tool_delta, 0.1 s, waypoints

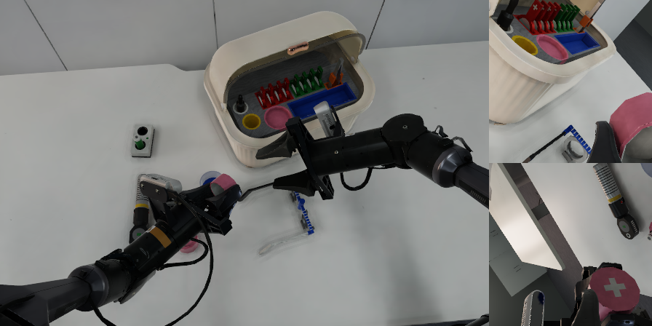R 49 662 312, -86 51 4, 44 78 -44, 63. L -35 683 280, 66 22 72, 67 -60 -44, 47. Camera 896, 0 90 44, 100 0 0

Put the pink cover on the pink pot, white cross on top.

R468498509505482510501 L504514495493503497496
